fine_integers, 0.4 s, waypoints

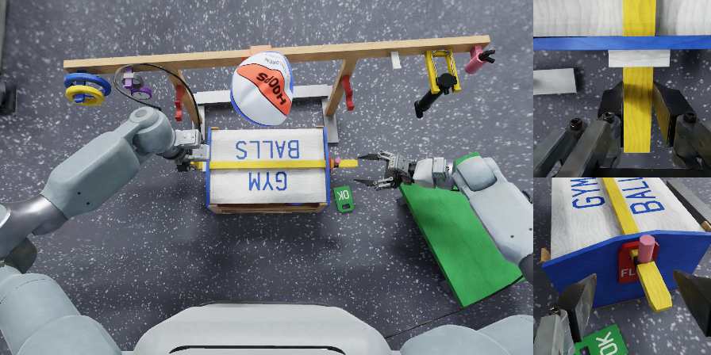R 421 -266 216, 21 82 -53, 98 -21 6, 65. L 447 209 169, 0 -16 -99, -100 -2 0, 22. Camera 155 -8 1213, 24 1 -97, 0 -100 -1
42092,-26622,21589,-17950,-15036,-10516,6481,44698,20890,16891,21539,-21211,1782,2192

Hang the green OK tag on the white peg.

35351,-26757,19537,-15793,-20479,-9988,7773,44692,20893,16885,21535,-21230,1781,844
